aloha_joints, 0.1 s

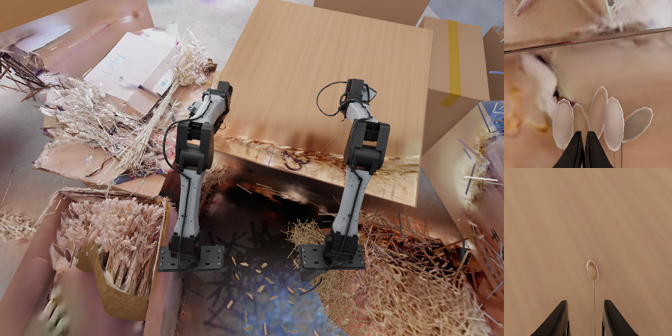R joints -11 138 107 -18 22 26, 582 -410 543, 51 -48 -71, -70 -71 -3, 24. L joints -10 141 118 -59 -24 -73, 510 206 520, 19 38 -90, 90 -43 1, 5. Camera -177 44 1455, 47 -1 -88, -1 -100 1
[-0.183, 2.469, 2.067, -1.036, -0.425, -1.279, 0.05, -0.196, 2.415, 1.863, -0.319, 0.377, 0.451, 0.24]

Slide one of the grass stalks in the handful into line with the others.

[-0.184, 2.454, 2.089, -1.065, -0.424, -1.271, 0.09, -0.196, 2.415, 1.863, -0.319, 0.377, 0.451, 0.25]
